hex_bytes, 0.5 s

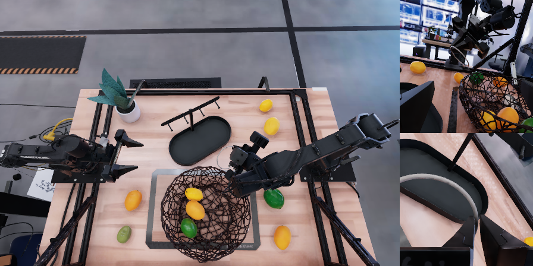R 123 723 268, -39 60 70, 53 -48 70, 4. L -209 706 236, 100 -5 -6, -7 -19 -98, 80. Camera 919, 0 91 41, 100 0 0

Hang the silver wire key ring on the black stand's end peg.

7F59198B275A8B582DFFF800800800800800800000
